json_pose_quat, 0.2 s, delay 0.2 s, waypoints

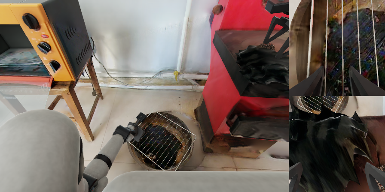R 496 -339 654, 9 30 -95, 99 -16 5, 89. L 517 98 117, 46 -38 -80, -62 -78 1, 38. Base. Camera 64 61 865, 71 2 -70, 1 -100 -1
{"right": {"position": [0.496, -0.339, 0.654], "rotation": [0.083, -0.750, -0.643, -0.133], "gripper": 0.089}, "left": {"position": [0.517, 0.098, 0.117], "rotation": [0.111, 0.896, -0.312, 0.297], "gripper": 0.038}, "base": [0.000, 0.000, 0.000]}

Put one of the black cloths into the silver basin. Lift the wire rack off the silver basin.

{"right": {"position": [0.497, -0.338, 0.629], "rotation": [0.081, -0.746, -0.647, -0.135]}, "left": {"position": [0.522, 0.094, 0.108], "rotation": [0.111, 0.896, -0.310, 0.296], "gripper": 0.039}}
